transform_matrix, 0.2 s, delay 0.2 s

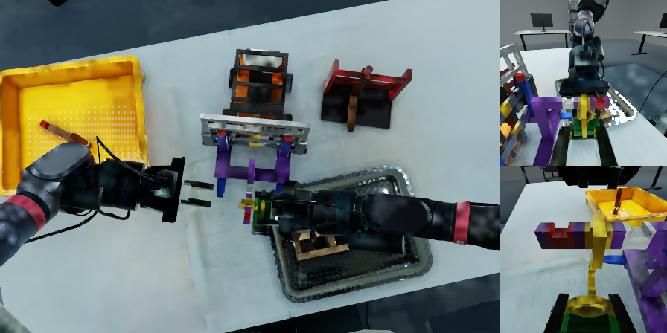R 254 -23 126, 25 87 -43, 96 -27 0, 38. L 295 85 210, -30 -94 -18, -95 30 0, 22. Camera 172 24 992, 20 -4 -98, -19 -98 0
right matrix: 0.119 0.961 0.248 0.254 0.413 -0.275 0.868 -0.023 0.903 -0.001 -0.430 0.126; gripper: 0.038
left matrix: -0.054 -0.953 -0.300 0.295 -0.170 0.304 -0.937 0.085 0.984 0.000 -0.178 0.210; gripper: 0.022

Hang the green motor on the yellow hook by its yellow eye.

right matrix: 0.118 0.961 0.250 0.258 0.411 -0.276 0.869 -0.020 0.904 0.000 -0.427 0.126; gripper: 0.000
left matrix: -0.055 -0.953 -0.299 0.295 -0.169 0.304 -0.938 0.085 0.984 -0.001 -0.178 0.210
